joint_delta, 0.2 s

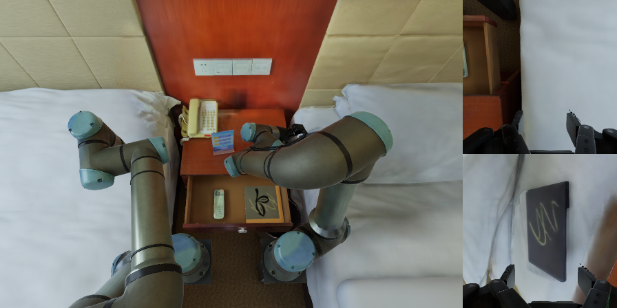R joints -60 -105 -130 -52 33 22, 511 -302 96, 26 -81 -53, -16 50 -85, 79. L joints 106 -113 126 -112 -94 16, 311 388 231, 17 -1 -99, 0 100 -1, 56. Camera -129 26 1039, 51 -1 -86, -1 -100 0

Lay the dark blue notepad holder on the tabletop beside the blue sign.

R497472499526483495501 L500500500500500500499
